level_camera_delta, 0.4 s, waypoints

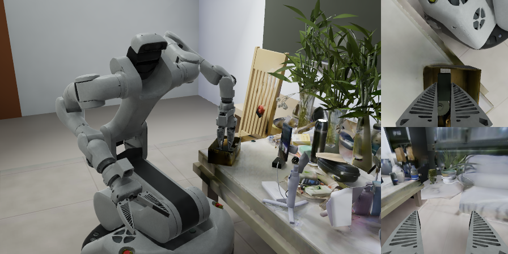R -121 672 997, 62 38 -69, -75 0 -66, 119. L 178 765 1794, 0 100 0, -95 0 32, 29. Base. Camera 846, 0 34 94, 100 0 0

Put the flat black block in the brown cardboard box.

R500500500 L499520495500500500495 B500500500
